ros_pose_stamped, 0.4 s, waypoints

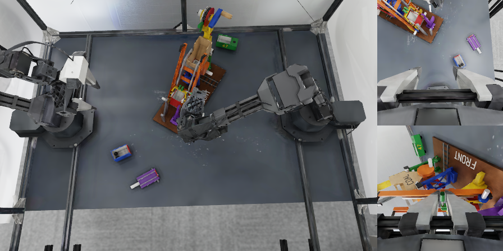R 55 -32 122, 81 -19 -56, -49 32 -81, 9. L -15 266 299, -3 -50 -86, -100 7 0, 61. Camera -319 -13 968, 30 1 -95, -2 -100 -1
right_pose: {position: {x: 0.0552, y: -0.0317, z: 0.1219}, orientation: {x: -0.476, y: 0.743, z: -0.339, w: 0.327}}
right_gripper: {position: 0.0088}
left_pose: {position: {x: -0.0148, y: 0.2655, z: 0.2990}, orientation: {x: 0.658, y: -0.706, z: 0.178, w: 0.191}}
left_gripper: {position: 0.0612}

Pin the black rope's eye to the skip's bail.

right_pose: {position: {x: 0.0556, y: -0.0318, z: 0.1220}, orientation: {x: -0.476, y: 0.743, z: -0.339, w: 0.327}}
right_gripper: {position: 0.0000}
left_pose: {position: {x: 0.0759, y: 0.1814, z: 0.3329}, orientation: {x: 0.644, y: -0.644, z: 0.389, w: 0.138}}
left_gripper: {position: 0.0254}
